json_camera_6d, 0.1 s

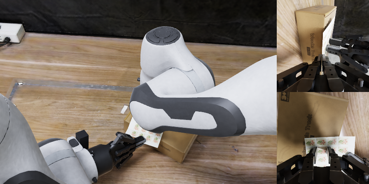R 48 85 819, 0 61 79, -37 74 -57, 23. L 1 141 792, 80 -27 54, 11 -81 -57, 2. Camera 794, 0 -61 -79
{"right": {"position": [0.048, 0.085, 0.819], "rotation": [0.930, 0.294, -0.221, -0.368, 0.738, -0.566], "gripper": 0.023}, "left": {"position": [0.001, 0.141, 0.792], "rotation": [-0.593, -0.518, 0.617, 0.113, -0.812, -0.573], "gripper": 0.002}}

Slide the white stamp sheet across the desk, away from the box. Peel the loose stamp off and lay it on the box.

{"right": {"position": [0.048, 0.089, 0.822], "rotation": [0.930, 0.293, -0.223, -0.368, 0.733, -0.572], "gripper": 0.008}, "left": {"position": [0.001, 0.141, 0.792], "rotation": [-0.593, -0.518, 0.617, 0.114, -0.812, -0.572], "gripper": 0.000}}
